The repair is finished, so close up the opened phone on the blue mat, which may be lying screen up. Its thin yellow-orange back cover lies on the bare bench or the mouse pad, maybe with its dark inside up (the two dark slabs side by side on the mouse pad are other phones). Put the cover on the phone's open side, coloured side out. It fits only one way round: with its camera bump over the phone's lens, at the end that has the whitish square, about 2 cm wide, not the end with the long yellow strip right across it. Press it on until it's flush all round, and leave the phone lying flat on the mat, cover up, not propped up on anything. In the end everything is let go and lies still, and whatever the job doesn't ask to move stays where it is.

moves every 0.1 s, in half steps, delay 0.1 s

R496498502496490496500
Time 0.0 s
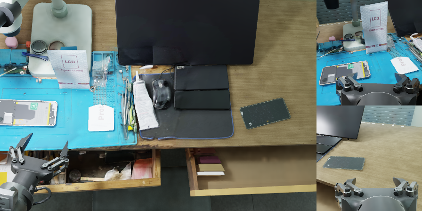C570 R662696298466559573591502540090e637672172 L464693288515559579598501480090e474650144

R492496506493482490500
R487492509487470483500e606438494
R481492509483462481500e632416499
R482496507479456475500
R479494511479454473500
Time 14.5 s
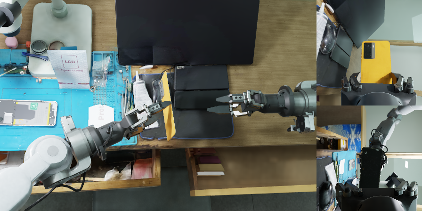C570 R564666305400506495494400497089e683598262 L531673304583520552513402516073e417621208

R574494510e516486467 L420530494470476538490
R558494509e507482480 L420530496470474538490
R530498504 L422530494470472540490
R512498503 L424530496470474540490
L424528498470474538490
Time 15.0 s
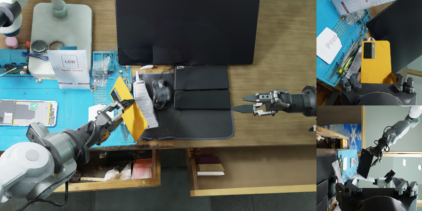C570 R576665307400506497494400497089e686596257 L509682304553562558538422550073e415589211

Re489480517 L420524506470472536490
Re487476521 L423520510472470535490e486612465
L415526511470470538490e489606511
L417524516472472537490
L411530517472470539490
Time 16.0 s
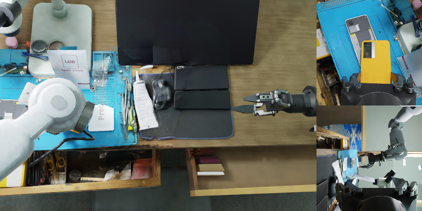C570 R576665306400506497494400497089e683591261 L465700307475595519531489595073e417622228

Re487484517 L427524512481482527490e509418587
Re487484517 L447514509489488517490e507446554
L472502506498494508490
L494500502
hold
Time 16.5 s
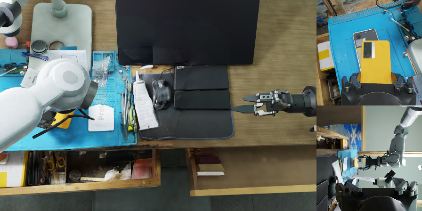C570 R576665306400506497494400497089e682589263 L456703308464593509524499597073e418612240

hold
hold
hold
hold
hold
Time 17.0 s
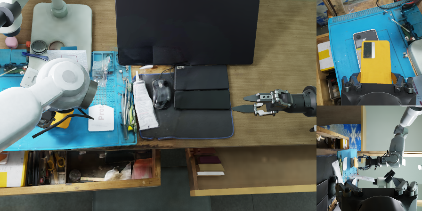C570 R576665306400506497494400497089e681589263 L456703308464593509523499597073e418612239

L482504499500490500490
L464510498500480500490
L448518497500474502490
L442524497500470502490
L452522497500476500490
L464516500500482500490
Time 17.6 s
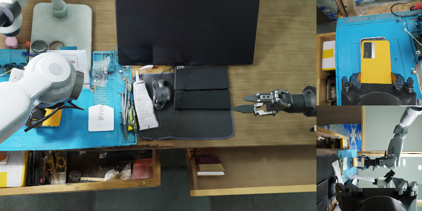C570 R576665306400506497494400497089e681589263 L446707308462593501503500600073e418612238

L482510501500490500490
L494508502
L500508502
L500508502
L500508502
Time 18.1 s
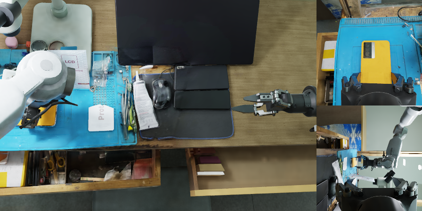C570 R576665306400506497494400497089e681589263 L443709308462593499498500600073e418613238

L502508502
L500508500
L500510500
L500508500
hold
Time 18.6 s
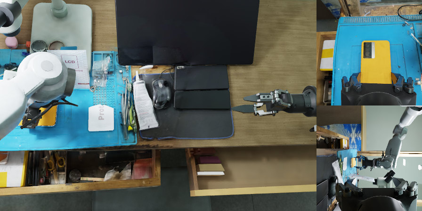C570 R576665306400506497494400497089e681589263 L443711308462593499498500600073e418613238

hold
hold
L500500500500500500514
L500498500500500500509
L496492500500500500507
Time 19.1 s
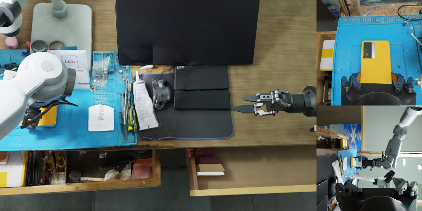C570 R576665306400506497494400497089e681589263 L443711308462593499498500600081e418613238

L494484500
L490478499
L494480502
L498488502502502500473
L500494502502502500473
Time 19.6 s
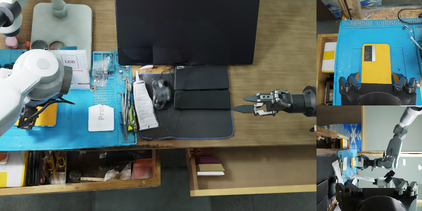C570 R576665306400506497494400497089e681589263 L442708308462593499499500600074e417613237

L500496500502500500481
L500496500500500500495
L500496502
L500496502
hold
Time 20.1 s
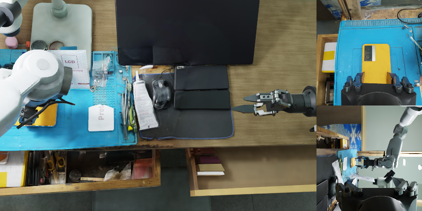C570 R576665306400506497494400497089e681589263 L442708308462593499499500600055e417613237

L500504500
L500508500
L498510500
L500512500
L500512500
L502512498
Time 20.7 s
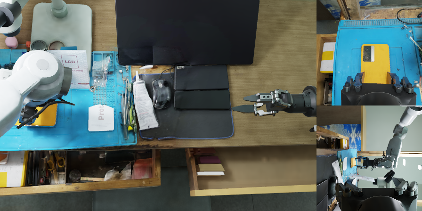C570 R576665306400506497494400497089e681589263 L442709308462593500499500600055e417613237

L500512496
L502512496
L500512498
L500514498
L500516496
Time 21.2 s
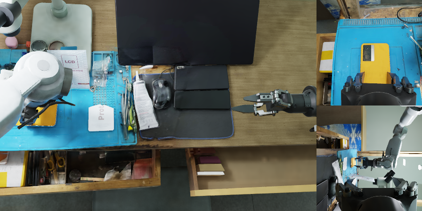C570 R576665306400506497494400497089e681589263 L442710308462593500499500600056e417613237

L500500500
hold
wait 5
L502484496
L502466494
L511448483502500500521
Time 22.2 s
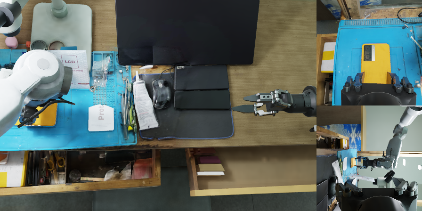C570 R576665306400506497494400497089e681589263 L442707307462593498499501600055e417611237

L518440469504500500521
L520452465502500500529
L518464469500502500518
L509482482500502500511
L504494494
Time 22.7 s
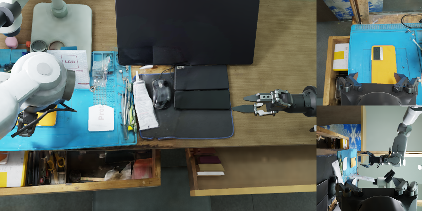C570 R576665306400506497494400497089e681589263 L445697301462592500499500600089e416604234

hold
hold
hold
hold
hold
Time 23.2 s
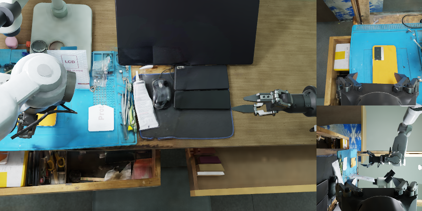C570 R576665306400506497494400497089e681589263 L445697301462592500499500600089e416603233

hold
hold
hold
hold
hold
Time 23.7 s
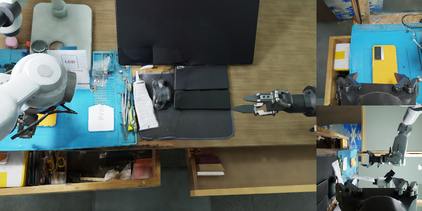C570 R576665306400506497494400497089e681589263 L445697301462592500499500600089e416603233

hold
hold
hold
hold
hold
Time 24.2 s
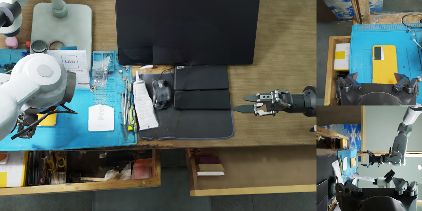C570 R576665306400506497494400497089e681589263 L445697301462592500499500600089e416603233

done
